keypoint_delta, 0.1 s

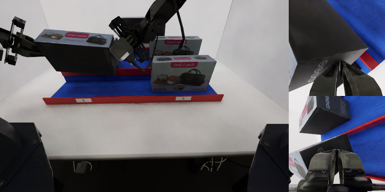R -106 149 463, -65 60 47, 63 77 -11, 0. L -365 137 456, 66 58 47, -60 79 -13, 0. Camera 317, -1 60 80, 100 1 0

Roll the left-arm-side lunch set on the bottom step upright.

R482479474484491484487486502 L532488502515491493518496474
